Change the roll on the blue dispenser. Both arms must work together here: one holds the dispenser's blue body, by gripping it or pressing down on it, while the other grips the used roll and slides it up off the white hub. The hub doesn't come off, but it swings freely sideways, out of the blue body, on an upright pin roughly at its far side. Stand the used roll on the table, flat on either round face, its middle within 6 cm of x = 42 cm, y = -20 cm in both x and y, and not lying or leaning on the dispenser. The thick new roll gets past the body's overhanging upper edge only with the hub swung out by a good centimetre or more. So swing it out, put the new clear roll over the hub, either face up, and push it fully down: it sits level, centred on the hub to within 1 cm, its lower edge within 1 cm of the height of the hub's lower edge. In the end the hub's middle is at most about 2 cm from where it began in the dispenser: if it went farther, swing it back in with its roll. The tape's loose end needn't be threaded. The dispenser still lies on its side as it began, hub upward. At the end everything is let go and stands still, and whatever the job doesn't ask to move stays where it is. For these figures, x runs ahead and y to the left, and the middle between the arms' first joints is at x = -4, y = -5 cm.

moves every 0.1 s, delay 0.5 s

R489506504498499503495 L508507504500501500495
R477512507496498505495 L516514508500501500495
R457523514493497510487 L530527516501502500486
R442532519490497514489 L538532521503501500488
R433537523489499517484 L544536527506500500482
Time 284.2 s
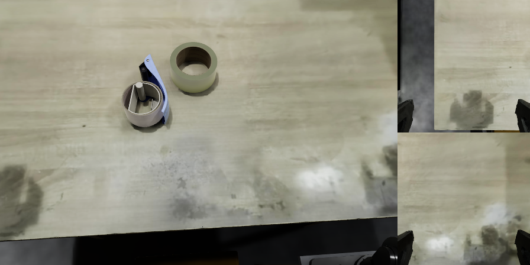C565 R584562315498586551600499505090 L406564305496588547600502504090

R428538525488500519489 L545536532508498500488
R425537526489500521483 L546537536509497500482
R424536527489500521488 L546537540509496499487
R422535526488500522483 L546540542508496499481
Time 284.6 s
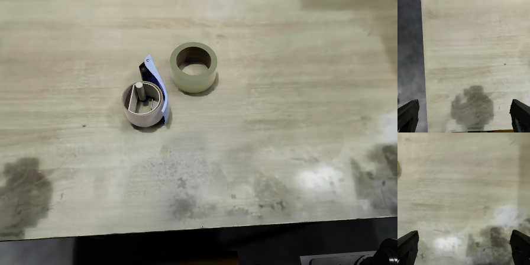C565 R573568318490589545599506512075 L415574307500591542600501497074

R421534526488499522489 L547542542508497499487
R420534526488499523484 L549541541509497498481
R419531527489498523489 L550540541509498498488
R417527528490498524483 L546536538509498498485
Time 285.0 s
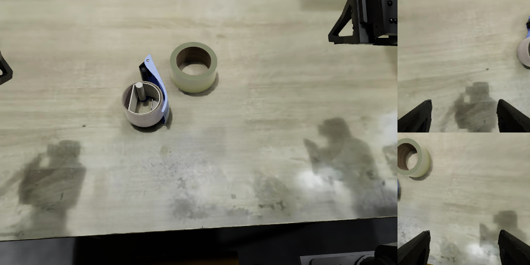C565 R551581325473591532596523514054 L433589314503590544600501491051

R416523530490497524489 L543533536508498498490
R415523529490497524483 L531523529507497498491
R415524528489496524489 L523515524507497498500
R420523523489496523489 L512502519507496498500
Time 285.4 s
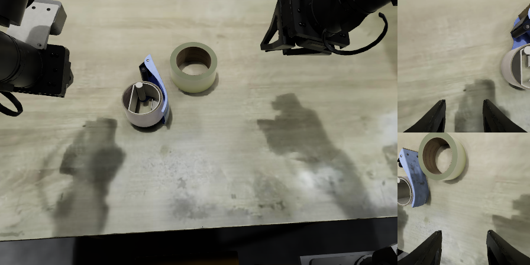C565 R528597332457589516590542511034 L450605323504589545599501488027

R425521521489496522494 L507495516506497499500
R441513515491497518491 L503493512505497499500
R454506511493498515495 L502495509504498500500
R473498504495498510500 L501496507503498500500
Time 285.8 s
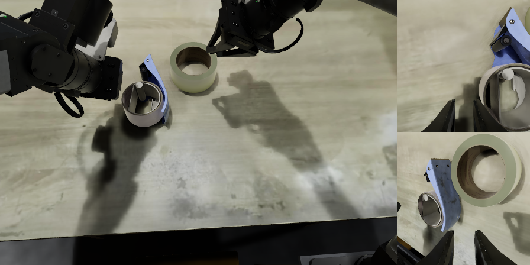C565 R500610343438579504579561508011 L462617330506588547599501487014

R483493502497499508500 L501497506502498500500
R490493499497499505500 L501498505
R492496498498499504500 L501498504
R493497498498499503500 L500499502
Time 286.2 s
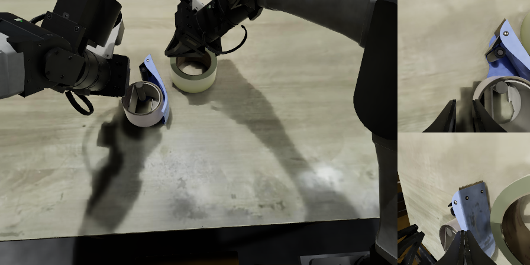C565 R485618348428570497570572505000 L463617332506587549599500488014

R494497499498498503500
R494498499499498502500
R496500498
R499503496
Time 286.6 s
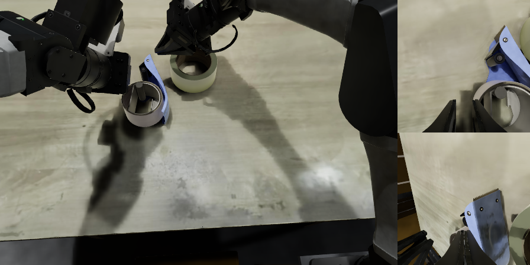C565 R482617349425567496566575503000 L463616333505586551599500489014

R500504497
R501504498
R502504499
hold
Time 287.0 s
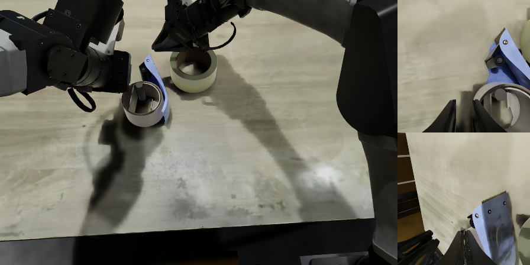C565 R481615349424564496564576504000 L463616333505586551599500490014

hold
hold
R499504493 L502504497
R497508485 L505507495
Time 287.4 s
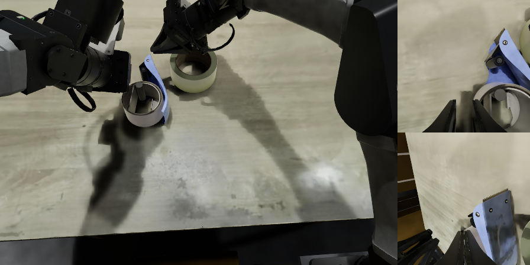C565 R481616348424565494565576503000 L463616333505586551599500490014

R497513483500501500500 L507512491500501500500
R495508486 L508516488
R496500497505502502500 L505518487
R500507499504503500500 L503515490
R504510499503503499500 L500511494
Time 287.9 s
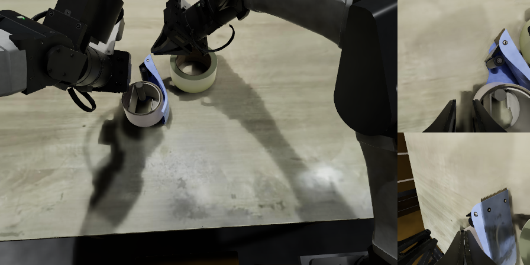C565 R481621345425565491565576501000 L464616333506585552599500489014

R507514498502503498500 L498508495
R508514498500503496500 L497507495
R508514497499503495500 L497507495
R509513497498503494500 L497507494
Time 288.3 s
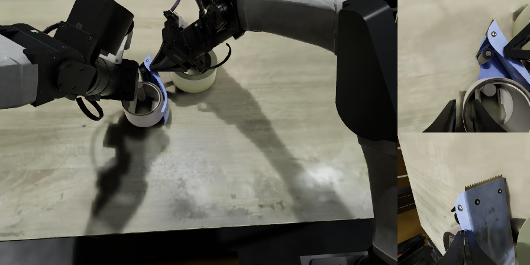C565 R479623343422562492562578504000 L467619331507585552599500488014

R509513497498503494500 L497507494
R509513497498503494500 L497506495
R509513497498503494500 L498503497
R508513497498503494500
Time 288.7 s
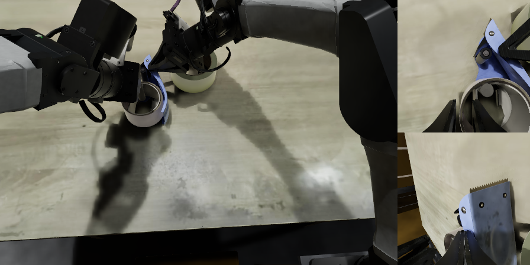C565 R479623343421561493560580506000 L467619331507585552599499488014

R508512498498503494500
R508512498498503494500
R507512498498503495500
R507512498498502495500
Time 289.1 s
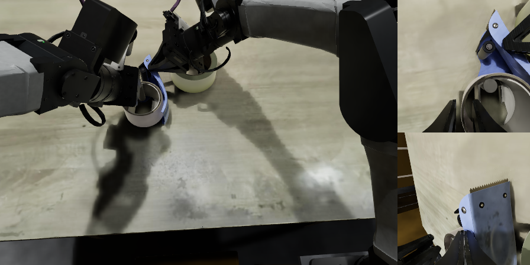C565 R479623343420560494560580506000 L466621329506586551599500489014

R506511499498502496500
R505511499498501496500
R505511499498501496500
R505511499498501496500
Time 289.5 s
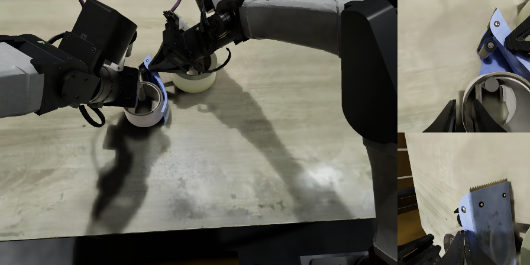C565 R479623343421561495561579506000 L466621329505586551599500489014

R505511499498501496500
R505511499498501496500
R505511499498501496500
R505511499498501496500
R505511499498501496500
R505511499498501496500
R505511499498501496500 L500508500
R505511499498501496500 L499517499
R505511499498501496500 L499522500
R505511499498501496500 L500524501
R505511499498501496500 L501522503
R505511499498501496500 L502519503
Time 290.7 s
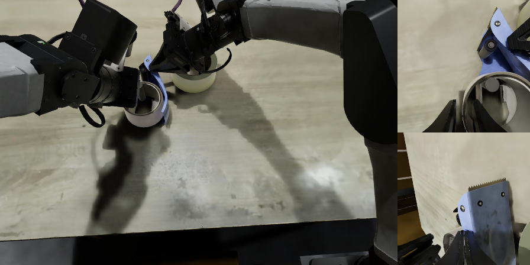C565 R479623343421561495561579506000 L466621329506586551599500489014

R505511499498501496500 L502512503500501500495
R505511499498501496500 L501508503500501500495
R505511499498501496500 L500507501
R505511499498501496500 L500508500
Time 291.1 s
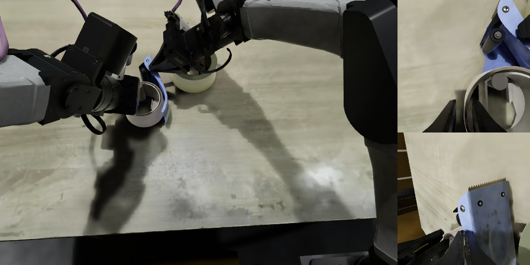C565 R479623343421561495561579506000 L465628328505586551599500489014

R505511499498501496500 L500508499
R505511499498501496500 L500508499
R505511499498501496500 L500505499
R505511499498501496500 L500502498
